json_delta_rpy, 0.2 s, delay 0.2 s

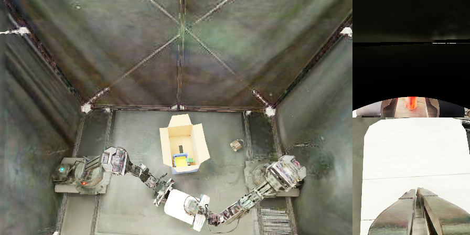R -164 -40 119, 24 67 -70, 94 -35 -1, 0. L -139 -4 50, -57 -81 -14, 82 -58 1, 27. Camera -234 23 1239, 44 -1 -90, 2 -100 1

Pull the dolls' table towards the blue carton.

{"right": {"position": {"x": -0.5, "y": 0.1, "z": 0.9}}, "left": {"position": {"x": -4.2, "y": -4.9, "z": -0.2}, "grip": 0.00}}
